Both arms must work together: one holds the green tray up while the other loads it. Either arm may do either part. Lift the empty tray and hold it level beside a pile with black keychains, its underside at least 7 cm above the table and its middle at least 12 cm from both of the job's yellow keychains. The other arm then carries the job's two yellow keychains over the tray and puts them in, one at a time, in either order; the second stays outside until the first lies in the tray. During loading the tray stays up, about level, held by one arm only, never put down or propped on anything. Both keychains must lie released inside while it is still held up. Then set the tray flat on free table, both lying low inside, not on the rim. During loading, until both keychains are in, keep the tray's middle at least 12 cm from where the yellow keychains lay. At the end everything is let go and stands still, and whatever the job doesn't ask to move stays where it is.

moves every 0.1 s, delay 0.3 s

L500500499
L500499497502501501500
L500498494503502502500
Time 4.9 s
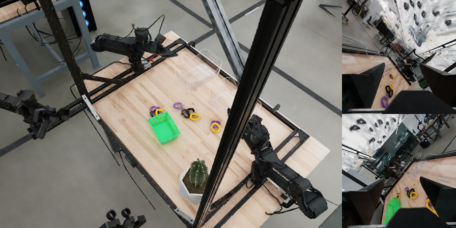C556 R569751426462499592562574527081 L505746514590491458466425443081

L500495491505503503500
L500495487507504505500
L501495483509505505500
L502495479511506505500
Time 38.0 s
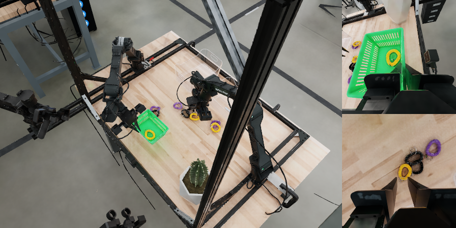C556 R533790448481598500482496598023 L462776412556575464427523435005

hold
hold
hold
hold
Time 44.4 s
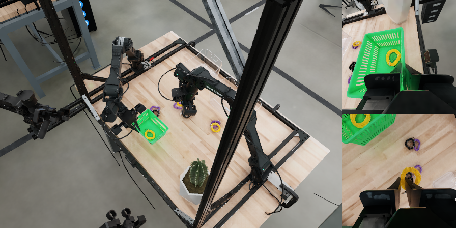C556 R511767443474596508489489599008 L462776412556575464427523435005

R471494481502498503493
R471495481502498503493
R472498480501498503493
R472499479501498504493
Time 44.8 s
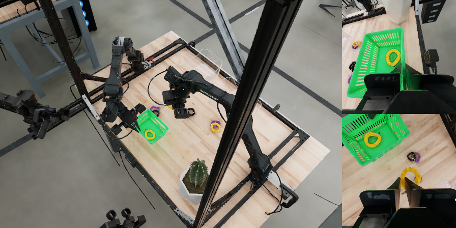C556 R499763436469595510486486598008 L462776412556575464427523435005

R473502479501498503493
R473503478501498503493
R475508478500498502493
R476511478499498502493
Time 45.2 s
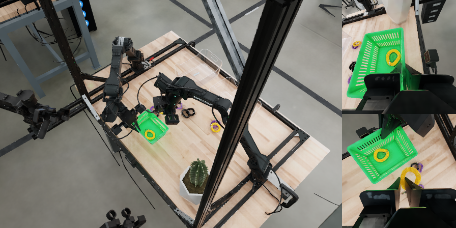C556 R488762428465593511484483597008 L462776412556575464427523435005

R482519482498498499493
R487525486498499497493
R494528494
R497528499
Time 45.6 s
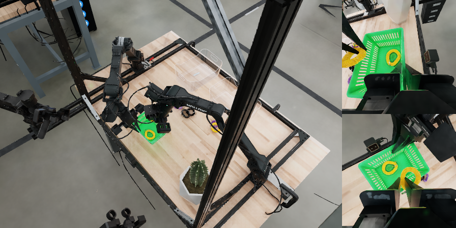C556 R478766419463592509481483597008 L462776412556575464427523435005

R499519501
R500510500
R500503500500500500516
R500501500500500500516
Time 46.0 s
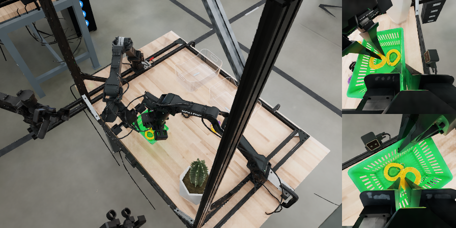C556 R476777417465593508480484597008 L462776412556575464427523435005

R499499501500500500513
hold
hold
hold
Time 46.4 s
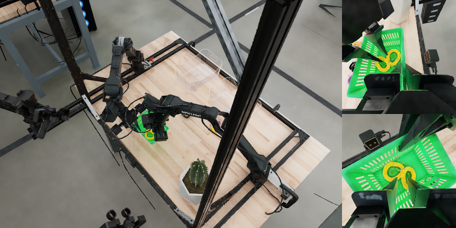C556 R476779417465593508480484597022 L462776412556575464427524435005

hold
R501484499
R501467499
R501458500502500504500
R501459500503500508500
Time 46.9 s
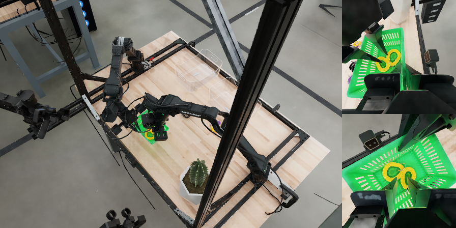C556 R476778417465593508480484597023 L462776412556575464427524435005

R500476501502500505500
R500491500
hold
hold
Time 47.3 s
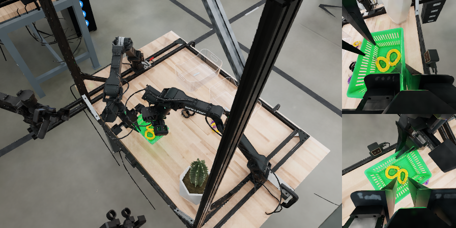C556 R476763417459591510481481596023 L462776412556575464427524435005

hold
hold
R503499499500500500527 L503505502
R505498498500500501527 L506509504
R507499498500500500517 L507512505
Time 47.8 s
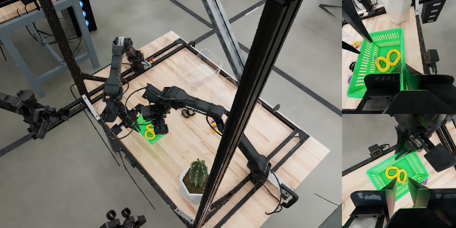C556 R476762417459591510481481596023 L462776412556575464427524435005

R507499497 L507512505
R507498497 L507512506
R506497498 L507512506
R506498498 L507512505
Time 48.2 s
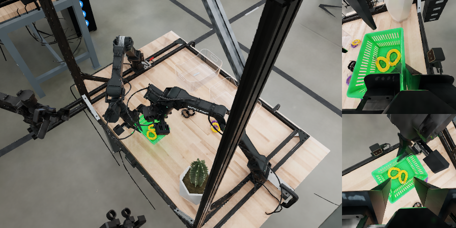C556 R478762416459591510481481596050 L464779414556575464428523435005

R507498497 L507511505
R505499498 L505508504
R506498498 L502510502
R507498497 L500513500
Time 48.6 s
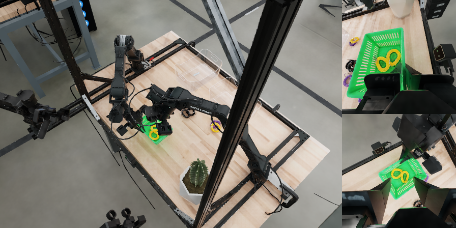C556 R480761415459591510482481596050 L467784416556575464428523435005

R508496496 L500515499
R508497496 L500515499
R509497497 L500515500
R509497496 L500516500
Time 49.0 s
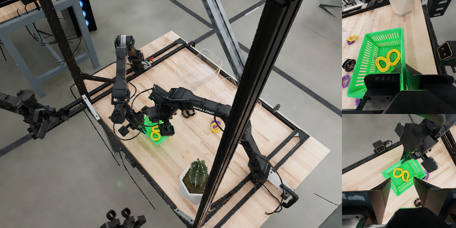C556 R483760414459591510482481596050 L468788417556575464428523435005

R506498498 L500510500
R508497497 L500506500
R511497495 L500505500
R513496494 L499505499
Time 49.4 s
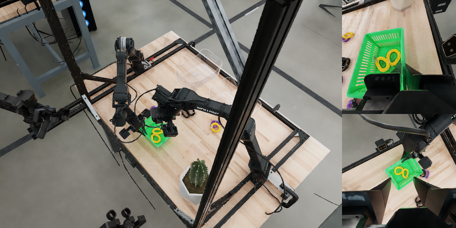C556 R486759412459591510482481596050 L468794417556575464428523435005

R513496494 L499505500
R508498497 L499503500
R503500499 L500501500500499500522
L500500500500499500522
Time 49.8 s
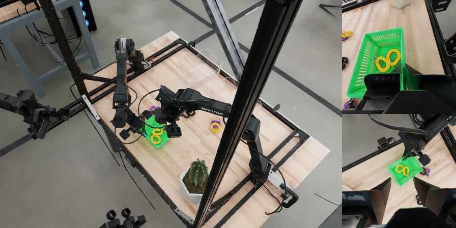C556 R490758410459591510482481596050 L467796417556575464428523435005

L500500499500500500517
hold
hold
hold
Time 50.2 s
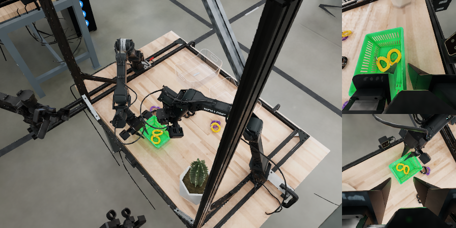C556 R492757410459591510482481596050 L467797417556575465428523435024

hold
L499494499500500500505
L498488499500500500505
L498486499
L498488499
L498489498
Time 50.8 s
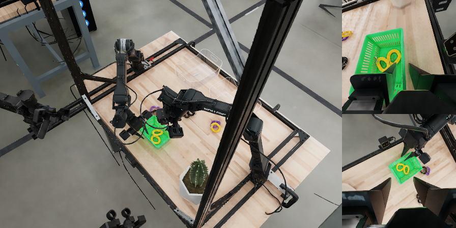C556 R492757410459591510482481596050 L467795417556575465428523435028

L498490499
L499493500
L500494500500500500526
L500493499499500500526
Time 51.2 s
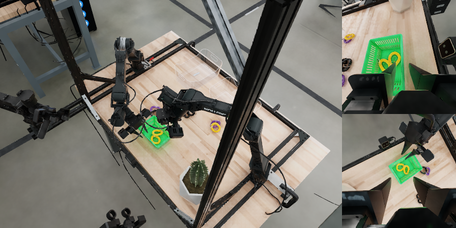C556 R492757410459591510482481596050 L466791416556575465428524435029

L500492500499500500515
L500493500
L500494500
L500494500
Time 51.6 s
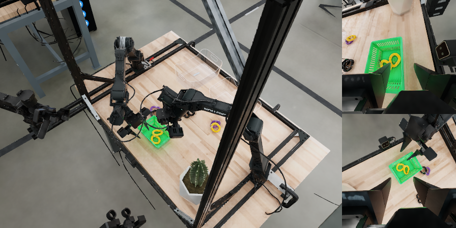C556 R492757410459591510482481596050 L466788416556575464428523435054

L500495500
L500494500
L499495500
L499494500
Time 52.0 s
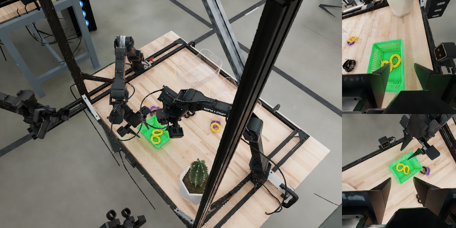C556 R492757410459591510482481596050 L466786416556575464428523435054

L500495500
L501495500
L500495500
L500494500
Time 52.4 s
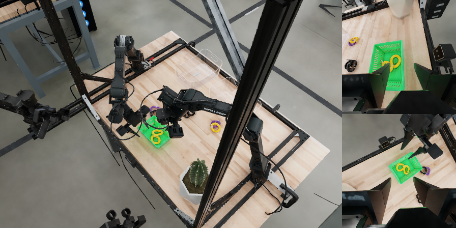C556 R492757410459591510482481596050 L466784416556575464428523435054

L500495500
L500497500
hold
hold
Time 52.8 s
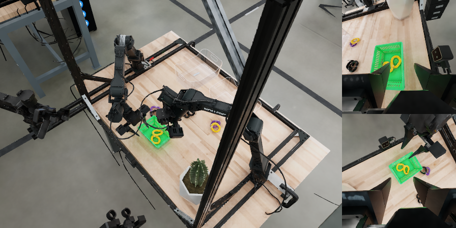C556 R492757410459591510482481596050 L466782415556575464428523435054

hold
hold
hold
hold
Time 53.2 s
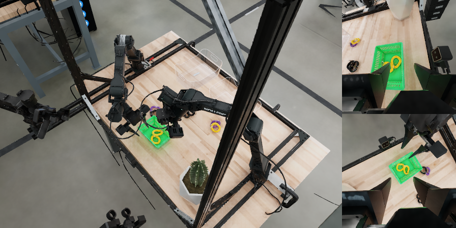C556 R492757410459591510482481596050 L466782415556575464428523435054

hold
hold
hold
hold
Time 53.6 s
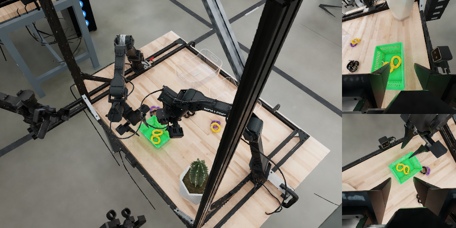C556 R492757410459591510482481596050 L466781415556575464428523435054

hold
hold
hold
hold
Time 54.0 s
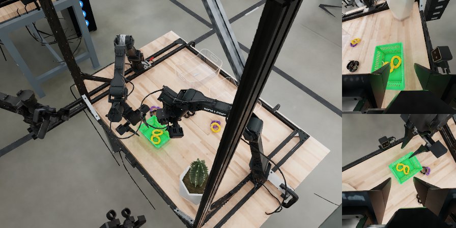C556 R492757410459591510482481596050 L466781415556575464428523435054

done
